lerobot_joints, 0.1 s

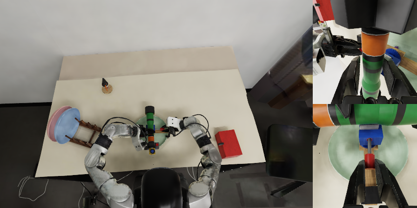R joints -55 -38 42 31 26 9 66, 331 -38 67, 3 80 -60, 100 -4 0, 14. L joints -69 54 -57 19 26 -56 -31, 302 32 104, 15 -72 -68, -2 69 -73, 30. Camera 29 24 1023, 43 -3 -90, -3 -100 1
{"right_j1.pos": -55.3, "right_j2.pos": -38.0, "right_j3.pos": 42.3, "right_j4.pos": 30.7, "right_j5.pos": 25.6, "right_j6.pos": 9.0, "right_j7.pos": 65.9, "right_grip.pos": 17, "left_j1.pos": -68.7, "left_j2.pos": 53.8, "left_j3.pos": -57.0, "left_j4.pos": 18.8, "left_j5.pos": 26.0, "left_j6.pos": -56.4, "left_j7.pos": -31.2, "left_grip.pos": 36}

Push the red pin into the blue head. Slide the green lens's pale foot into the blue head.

{"right_j1.pos": -55.8, "right_j2.pos": -35.6, "right_j3.pos": 42.5, "right_j4.pos": 29.0, "right_j5.pos": 25.8, "right_j6.pos": 10.2, "right_j7.pos": 64.0, "right_grip.pos": 0, "left_j1.pos": -68.5, "left_j2.pos": 53.3, "left_j3.pos": -56.8, "left_j4.pos": 18.8, "left_j5.pos": 26.0, "left_j6.pos": -56.8, "left_j7.pos": -30.5, "left_grip.pos": 0}
